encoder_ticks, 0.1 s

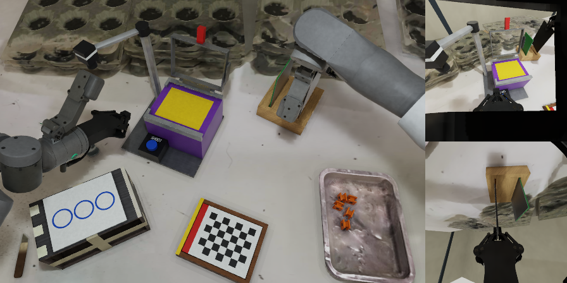R joints 98 28 -97 -68 -33 -14 78, 638 -244 204, 51 -34 -79, 55 84 -1, 4. L joints -28 60 26 -109 -66 44 -3, 540 205 172, 73 -47 -50, -54 -84 0, 0. Camera 125 21 752, 51 -1 -86, -3 -100 0
3165,2367,949,1271,1675,1893,2940,4,1725,2734,2340,807,1292,2546,2018,0

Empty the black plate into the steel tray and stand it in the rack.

3152,2366,946,1273,1674,1898,2930,0,1725,2734,2340,807,1292,2546,2018,0
